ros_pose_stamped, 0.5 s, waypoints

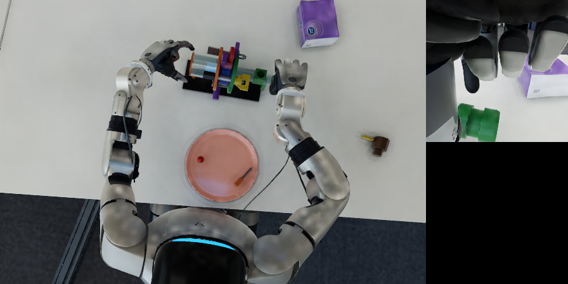R 405 -134 100, 3 8 -100, -100 4 -3, 35, tips -14 -73 126, -14 -121 125, -1 -82 78, 13 -84 74, 29 -88 66. L 413 95 100, -4 -82 -58, 100 -5 0, 67, tips 14 47 136, 13 132 135, 20 80 83, 32 82 74, 44 86 63. Camera 132 -11 899, 12 2 -99, 13 -99 0
right_pose: {position: {x: 0.4050, y: -0.1338, z: 0.1004}, orientation: {x: -0.692, y: 0.721, z: 0.018, w: 0.037}}
right_gripper: {position: 0.0349}
right_thumb: {thumb_x: -0.0139, thumb_y: -0.0733, thumb_z: 0.1256}
right_index: {index_x: -0.0139, index_y: -0.1210, index_z: 0.1246}
right_middle: {middle_x: -0.0013, middle_y: -0.0823, middle_z: 0.0779}
right_ring: {ring_x: 0.0131, ring_y: -0.0844, ring_z: 0.0736}
right_little: {little_x: 0.0285, little_y: -0.0884, little_z: 0.0663}
left_pose: {position: {x: 0.4132, y: 0.0952, z: 0.1000}, orientation: {x: 0.643, y: 0.612, z: -0.333, w: 0.318}}
left_gripper: {position: 0.0667}
left_thumb: {thumb_x: 0.0138, thumb_y: 0.0472, thumb_z: 0.1358}
left_index: {index_x: 0.0128, index_y: 0.1319, index_z: 0.1346}
left_middle: {middle_x: 0.0195, middle_y: 0.0801, middle_z: 0.0826}
left_ring: {ring_x: 0.0321, ring_y: 0.0824, ring_z: 0.0742}
left_little: {little_x: 0.0443, little_y: 0.0858, little_z: 0.0632}

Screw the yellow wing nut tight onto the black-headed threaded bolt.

right_pose: {position: {x: 0.4067, y: -0.1336, z: 0.1040}, orientation: {x: -0.690, y: 0.722, z: 0.021, w: 0.040}}
right_gripper: {position: 0.0339}
right_ring: {ring_x: 0.0131, ring_y: -0.0844, ring_z: 0.0734}
left_pose: {position: {x: 0.4164, y: 0.0944, z: 0.1081}, orientation: {x: 0.644, y: 0.607, z: -0.332, w: 0.327}}
left_gripper: {position: 0.0697}
left_thumb: {thumb_x: 0.0139, thumb_y: 0.0475, thumb_z: 0.1358}
left_index: {index_x: 0.0130, index_y: 0.1315, index_z: 0.1346}
left_middle: {middle_x: 0.0195, middle_y: 0.0801, middle_z: 0.0825}
